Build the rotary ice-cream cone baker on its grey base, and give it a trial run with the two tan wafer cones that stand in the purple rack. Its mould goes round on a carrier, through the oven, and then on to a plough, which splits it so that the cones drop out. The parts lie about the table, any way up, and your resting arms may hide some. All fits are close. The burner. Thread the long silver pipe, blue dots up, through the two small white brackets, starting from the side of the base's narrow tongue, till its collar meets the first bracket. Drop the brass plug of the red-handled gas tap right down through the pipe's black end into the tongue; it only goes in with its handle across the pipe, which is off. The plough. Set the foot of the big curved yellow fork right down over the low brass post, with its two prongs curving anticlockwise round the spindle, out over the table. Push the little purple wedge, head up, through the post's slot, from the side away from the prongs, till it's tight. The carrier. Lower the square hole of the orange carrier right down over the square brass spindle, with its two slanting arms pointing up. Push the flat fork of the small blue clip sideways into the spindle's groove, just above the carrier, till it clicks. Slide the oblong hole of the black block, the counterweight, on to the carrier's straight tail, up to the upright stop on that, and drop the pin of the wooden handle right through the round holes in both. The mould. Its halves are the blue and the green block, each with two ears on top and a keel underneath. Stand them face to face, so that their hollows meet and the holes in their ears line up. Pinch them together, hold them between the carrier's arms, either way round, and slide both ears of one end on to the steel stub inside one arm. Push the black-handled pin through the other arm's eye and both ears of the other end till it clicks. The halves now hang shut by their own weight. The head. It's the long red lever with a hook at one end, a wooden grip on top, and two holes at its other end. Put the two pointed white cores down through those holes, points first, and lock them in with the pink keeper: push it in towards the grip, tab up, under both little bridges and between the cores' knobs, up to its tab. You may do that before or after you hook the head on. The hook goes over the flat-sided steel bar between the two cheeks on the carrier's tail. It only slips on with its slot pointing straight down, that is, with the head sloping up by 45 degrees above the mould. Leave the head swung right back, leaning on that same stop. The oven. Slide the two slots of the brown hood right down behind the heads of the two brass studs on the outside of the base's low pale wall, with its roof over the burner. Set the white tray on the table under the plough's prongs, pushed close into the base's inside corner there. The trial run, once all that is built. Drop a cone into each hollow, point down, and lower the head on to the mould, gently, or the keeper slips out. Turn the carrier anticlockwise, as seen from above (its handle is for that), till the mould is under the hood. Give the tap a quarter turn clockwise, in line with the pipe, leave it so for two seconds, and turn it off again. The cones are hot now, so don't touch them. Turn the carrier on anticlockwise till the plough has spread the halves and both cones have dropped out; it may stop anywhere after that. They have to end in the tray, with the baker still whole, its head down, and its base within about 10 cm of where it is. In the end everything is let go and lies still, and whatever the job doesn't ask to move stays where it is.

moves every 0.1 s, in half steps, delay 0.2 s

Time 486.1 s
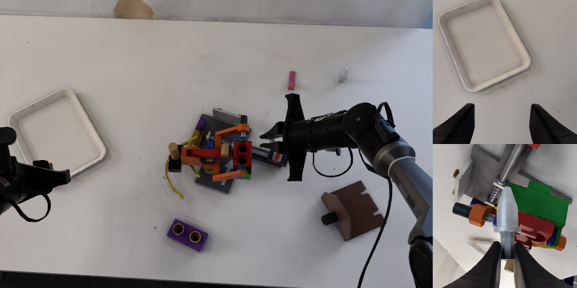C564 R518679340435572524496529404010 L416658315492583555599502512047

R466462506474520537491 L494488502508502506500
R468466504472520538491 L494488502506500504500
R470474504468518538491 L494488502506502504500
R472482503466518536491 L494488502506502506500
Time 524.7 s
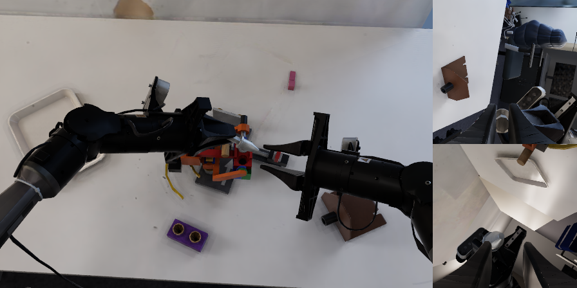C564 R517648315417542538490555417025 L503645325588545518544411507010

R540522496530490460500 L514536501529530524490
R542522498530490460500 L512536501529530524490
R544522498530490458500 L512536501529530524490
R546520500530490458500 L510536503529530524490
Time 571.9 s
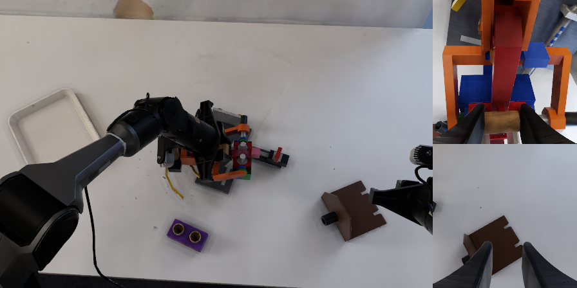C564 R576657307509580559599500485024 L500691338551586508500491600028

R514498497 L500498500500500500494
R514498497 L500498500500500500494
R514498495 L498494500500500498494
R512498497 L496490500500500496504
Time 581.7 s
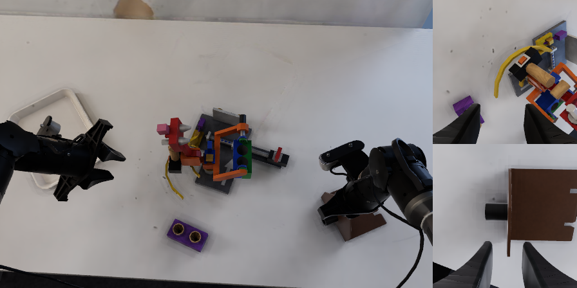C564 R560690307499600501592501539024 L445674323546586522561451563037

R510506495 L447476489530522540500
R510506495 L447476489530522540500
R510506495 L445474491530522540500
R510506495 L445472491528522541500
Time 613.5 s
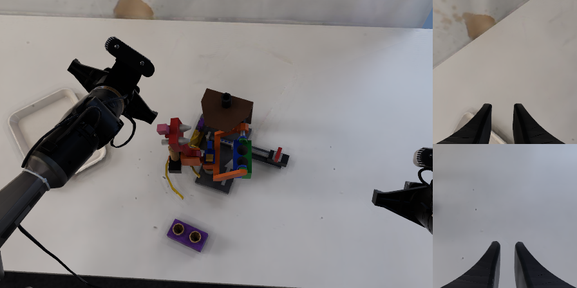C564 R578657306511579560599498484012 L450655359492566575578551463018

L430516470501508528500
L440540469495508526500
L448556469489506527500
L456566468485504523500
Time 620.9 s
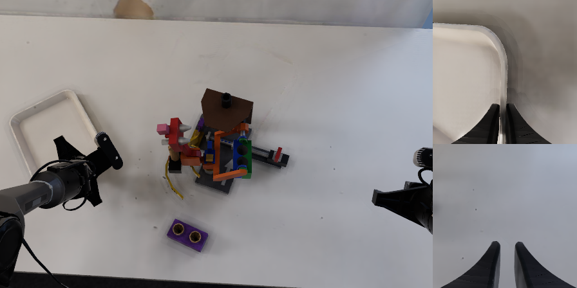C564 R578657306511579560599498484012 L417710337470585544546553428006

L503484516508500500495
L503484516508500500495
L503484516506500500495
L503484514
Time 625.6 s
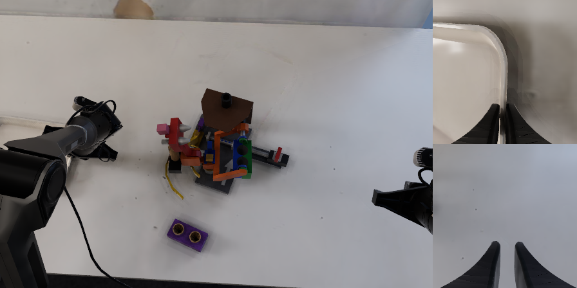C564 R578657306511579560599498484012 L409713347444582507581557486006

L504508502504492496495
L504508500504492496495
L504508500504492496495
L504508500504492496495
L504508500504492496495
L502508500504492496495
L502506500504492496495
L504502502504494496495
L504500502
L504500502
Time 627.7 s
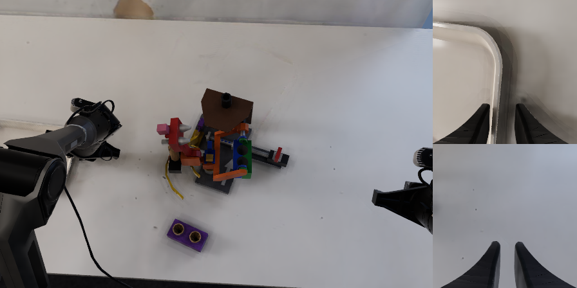C564 R578657306511579560599498484012 L410715347447585506585553495022

L512460497494510506500
L514454501496512506500
L516452503496512506500
L514438503498512506500
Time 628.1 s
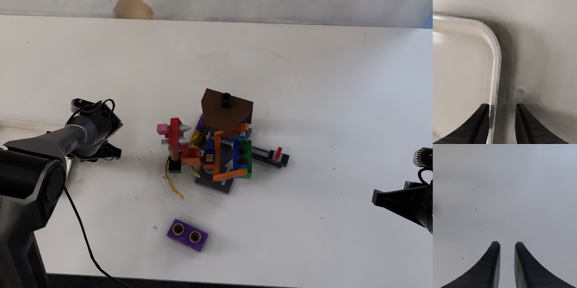C564 R578657306511579560599498484012 L412713346448585504585552496022

L512422503496512508500
L488434493492500500500
L465454480490488495500
L446478469487478487500
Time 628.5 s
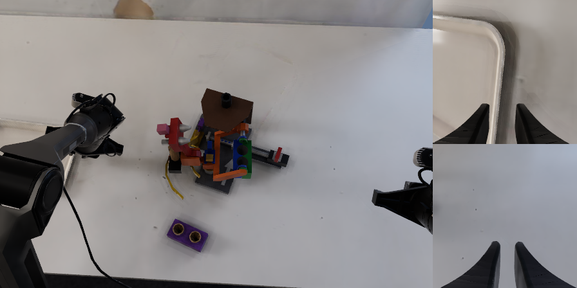C564 R578657306511579560599498484012 L414706346449586504586552496022

L438488465485474485500
L440490467487474483495
L446490467489474481495
L450492467491474478500
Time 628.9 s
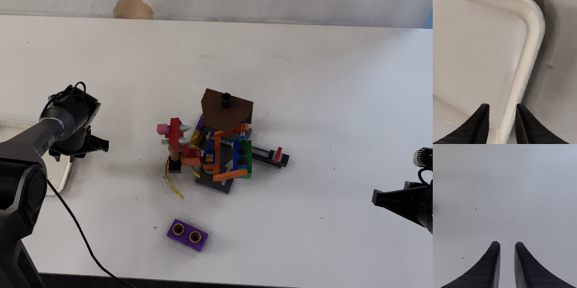C564 R578657306511579560599498484012 L405706340460591490590542512020

L452492466493476478500
L456490470495476476500
L458488472497476476500
L461488474499478476500
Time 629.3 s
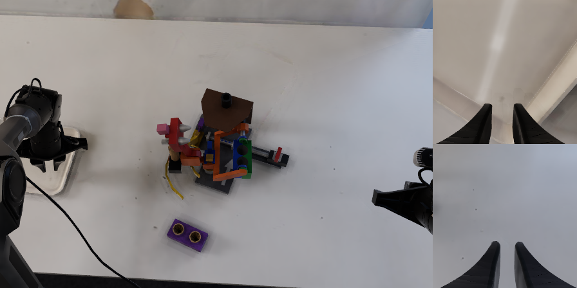C564 R578657306511579560599498484012 L397707335476595480590529532018

L461488474501478476500
L463486476505478474500
L463484478507478474500
L463482480509480476500
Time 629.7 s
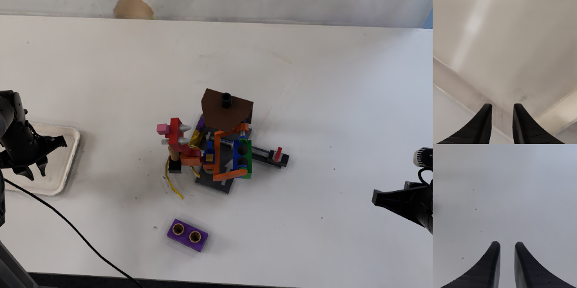C564 R578657306511579560599498484012 L391708331495598480584515552018

L463480484511480475500
L461478486513480477500
L461478486515480477500
L459476486517480479500
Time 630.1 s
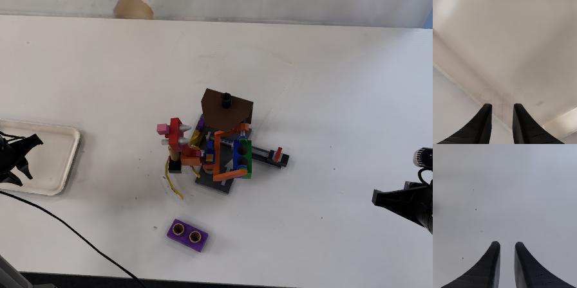C564 R578657306511579560599498484012 L384707329513598488572499569018

L459476488519482481500
L457474488521482483500
L455472488523482483500
L451468489525482485500
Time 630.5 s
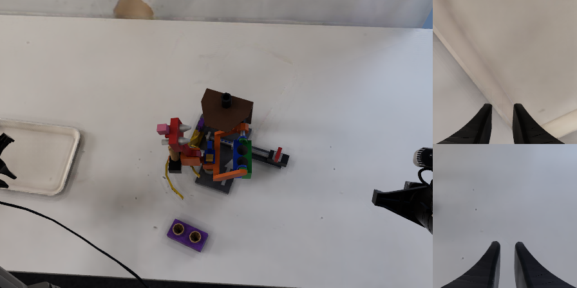C564 R578657306511579560599498484012 L376704327525597503555483581018

L449468487527482487500
L449472483527482489500
L451474481527482489500
L455482474525482487500
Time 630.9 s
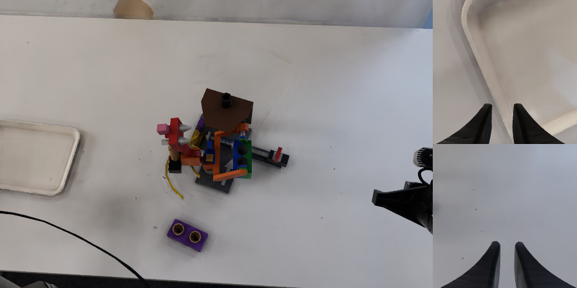C564 R578657306511579560599498484012 L367700325531592524535466587018

L460488472523482487500
L479494479516492491500
L489502481514496491500
L497510480514496491500
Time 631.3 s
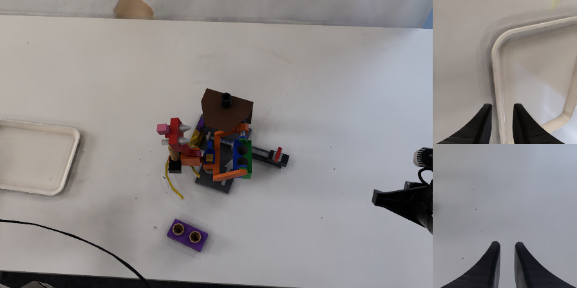C564 R578657306511579560599498484012 L357699322530586542515452587018

L503510484512500493500
L512512493506506498500
L516514503502512502500
L518516505502514502500
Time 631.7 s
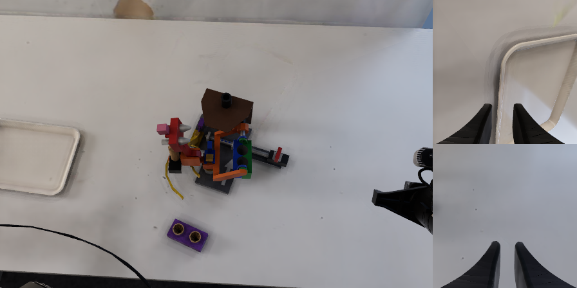C564 R578657306511579560599498484012 L355700320530582549505447585018

L520518507502516504500
L520514507500516504500
L520514507500516504500
L521514509500516504500
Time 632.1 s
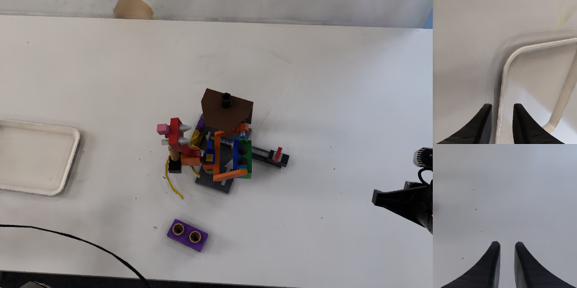C564 R578657306511579560599498484011 L355703321530581550505447584018

L520512507500516504500
L520508505500516504500
L518504501502516504500
L516502499502516504500
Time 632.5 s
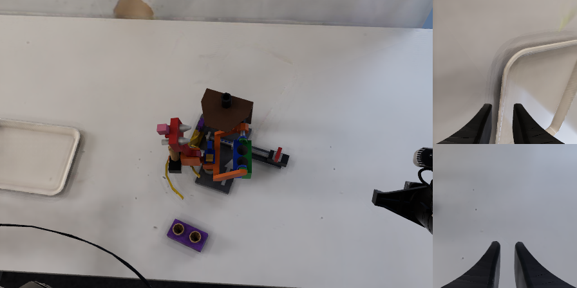C564 R578657306511579560599498484011 L356704322530582549505447585018

L516502499500516504500
L516500497500514502500
L516500497500514502500
L516502497500514502500
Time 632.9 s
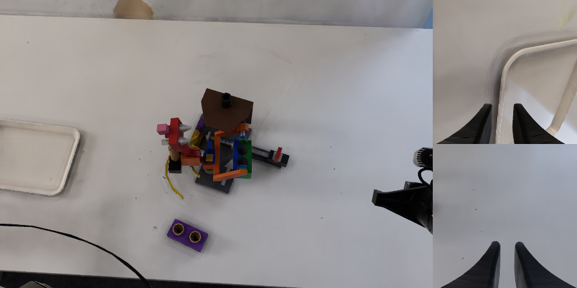C564 R578657306511579560599498484011 L356705322530581550505446584018

L516500497500514502500
L516500497500514502500
L516500497500514502500
L516500497500514502500
L516500497500514502500
L516500497500514502500
L514500497500512502500
L510500497500508500500
L508498498500506500500
L508498498
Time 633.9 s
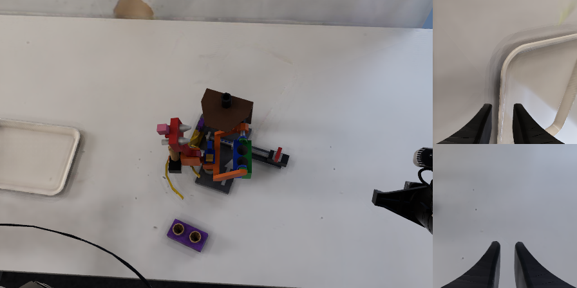C564 R578657306511579560599498484011 L357705322531581549509446584018

L506498498
L506498498
L506498498
L506500498
L506500498
L506500498
L504500498
L504500498
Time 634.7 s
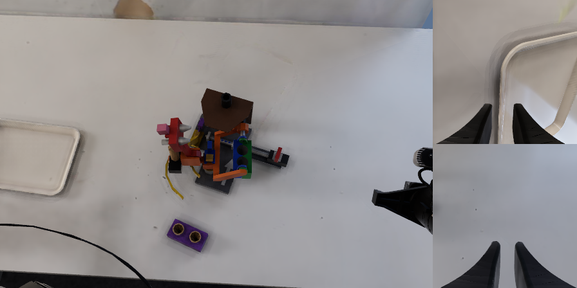C564 R578657306511579560599498484011 L357705322532581549510446583018

L506500498
L504500498
L504500498
L510512507
L519528515498506500500
L521538523498506500500
L517542525
L509534524
L505526518
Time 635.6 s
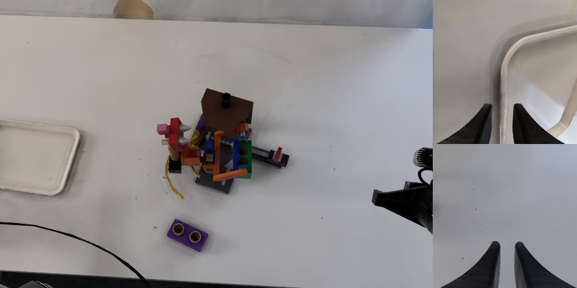C564 R578657306511579560599498484011 L361710325535581547512447584018

L503518514
L501514510
L498510508500498502482
L498506504500498502482
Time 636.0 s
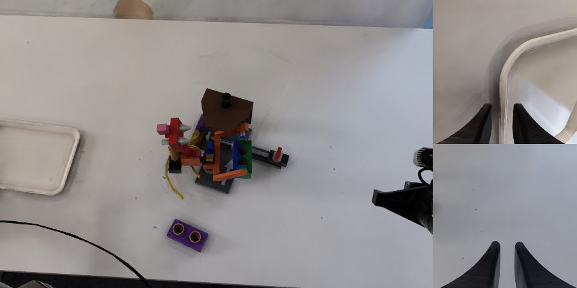C564 R578657306511579560599498484011 L362713327534581547512447584018

L498502504500498502495
L498504502500498502495
L496504502500498502495
L498482502
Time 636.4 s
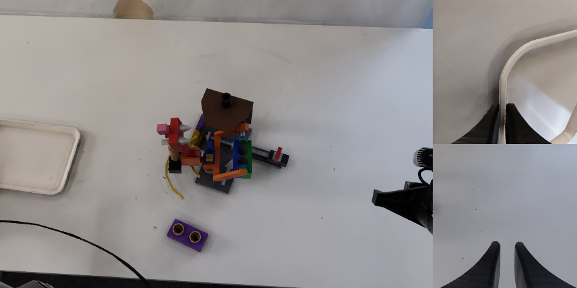C564 R578657306511579560599498484011 L363713328534581547512446584006

L498460500
L498452500
L498448502
L496462502
L494474502
L494480502
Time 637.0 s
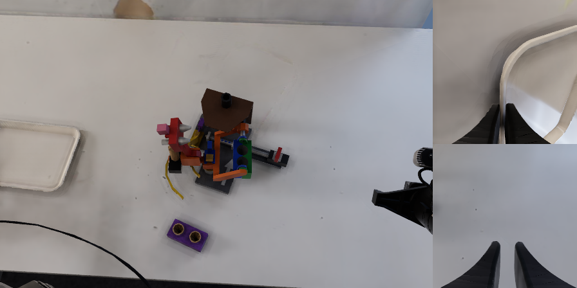C564 R578657306511579560599498484011 L363708327534582547510447584005

L494482504
L494482504
L494482504
L494482504
L494482504
L494484502
L496488502
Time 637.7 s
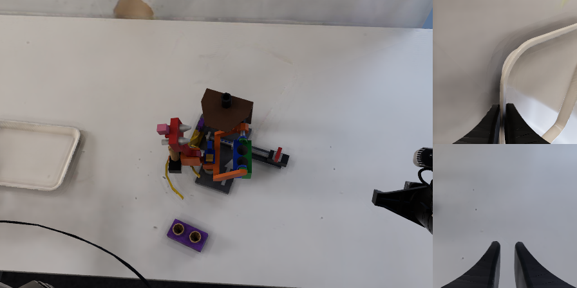C564 R578657306511579560599498484011 L363708327534582546511448584005

L498492502
L500494502
L500494504
L500494504
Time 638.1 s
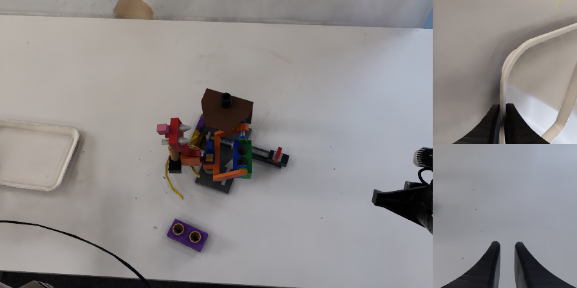C564 R578657306511579560599498484011 L362707327533582546512447584004

L500494502
L498494502
L498494502
L500494502
L500494504
L500494504
L500494502
L518494503500502500496
L536496504500506500496
L564500505500510498496
L582504506500512498496
L566504505502508500496
L567502508504508500496
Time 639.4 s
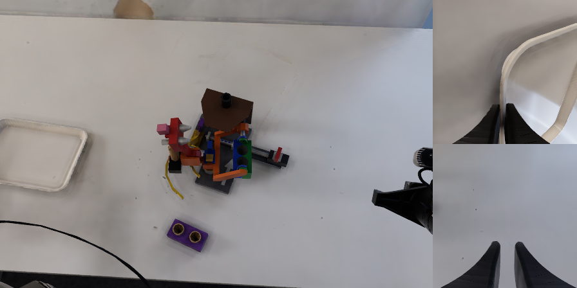C564 R578657306511579560599498484011 L371706327536582544517448584004

L571502510504508500496
L569502508502506500496
L575502508502508500496
L579502508502508500496
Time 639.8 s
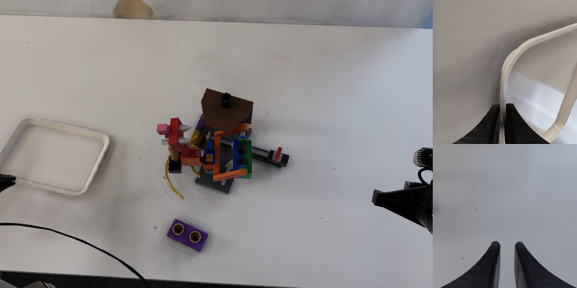C564 R578657306511579560599498484011 L382706328539582542522448582004

L571502508502508500496
L574506506502506500496
L578508502502506500496
L568508500
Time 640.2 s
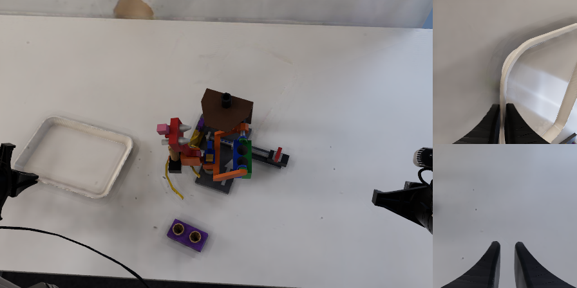C564 R578657306511579560599498484011 L394706329541582539527448581004

L568518494
L567530488
L559532487
L563530485
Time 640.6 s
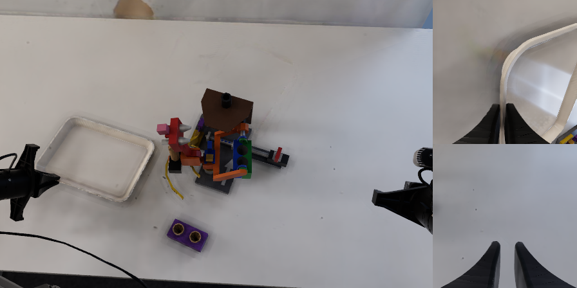C564 R578657306511579560599498484011 L407708329543581539528447580005

L565526481498500502496
L563526479
L543522480
L535522480
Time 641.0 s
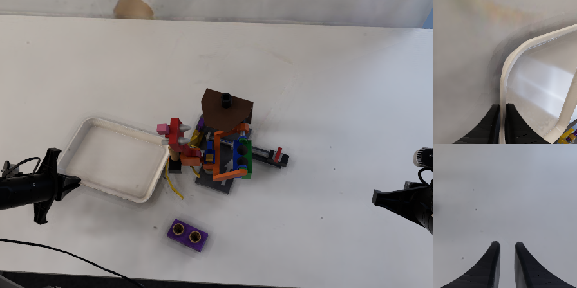C564 R578657306511579560599498484011 L417710328543580541527445579005

L531522480
L531522478496500504496
L525520479494500504496
L521520479494502504496
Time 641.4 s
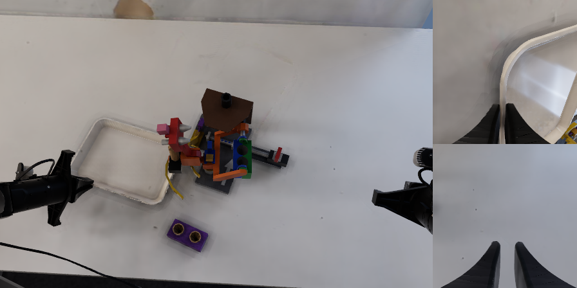C564 R578657306511579560599498484011 L423711327543580542527444579005

L517520479494502504496
L517520479494500504496
L517520479494502504496
L519520481494502502496
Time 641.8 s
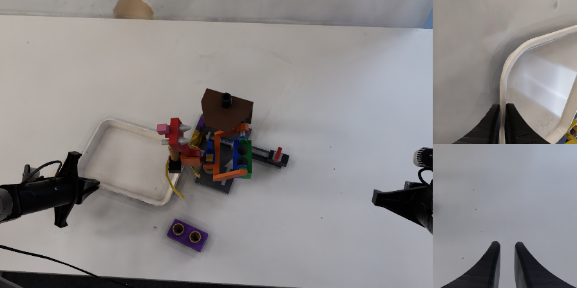C564 R578657306511579560599498484011 L425711327542580543526444579005

L523518481494504500496
L523516481494504500496
L523514481494506498496
L521514481494506498496
